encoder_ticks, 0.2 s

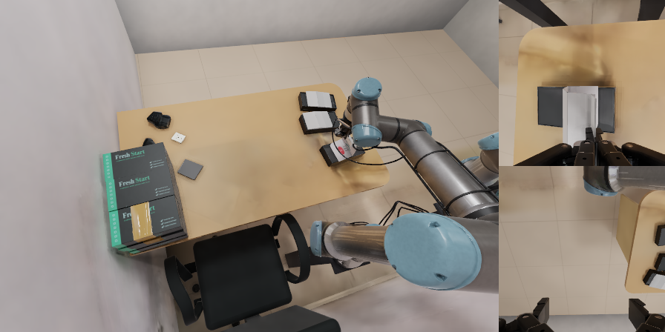R joints 1 -131 77 -37 -61 -88, 262 -358 578, 49 0 -87, 0 100 0, 87. L joints 71 -100 123 -121 -107 -26, 417 219 204, 4 -32 -95, -10 94 -32, 3. Camera 30 834 949, 39 -22 -89, -25 -96 12
2057,560,2924,1626,1353,1043,87,2856,906,3444,673,829,1747,3

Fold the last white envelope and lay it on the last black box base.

2057,560,2924,1626,1353,1043,88,2829,925,3462,649,863,1725,0
